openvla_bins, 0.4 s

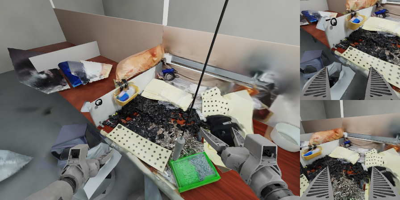R 277 126 500, -2 -35 94, 100 1 2, 119. L -253 257 603, -1 0 100, 100 -1 1, 119. Base. Camera 826, 1 -75 -66

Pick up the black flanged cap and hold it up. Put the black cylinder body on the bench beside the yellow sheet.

128 128 128 128 128 128 253 128 128 128 128 128 128 253 143 125 126
